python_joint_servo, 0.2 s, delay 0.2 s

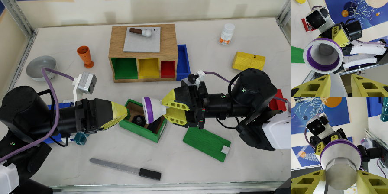R joints 31 82 22 60 -59 101, 197 -15 199, 0 100 0, -19 0 -98, 33. L joints -20 47 15 30 60 -68, 172 82 230, 17 -99 -3, -32 -8 94, 22. Camera -41 14 619, 54 4 -84, -1 -100 -5
right.servo_j([0.548, 1.435, 0.377, 1.048, -1.024, 1.767])
right.gripper.move(0.033)
left.servo_j([-0.352, 0.825, 0.263, 0.521, 1.049, -1.185])
left.gripper.move(0.022)

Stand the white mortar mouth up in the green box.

right.servo_j([0.548, 1.435, 0.375, 1.049, -1.024, 1.767])
right.gripper.move(0.000)
left.servo_j([-0.431, 0.892, 0.282, 0.579, 0.970, -1.186])
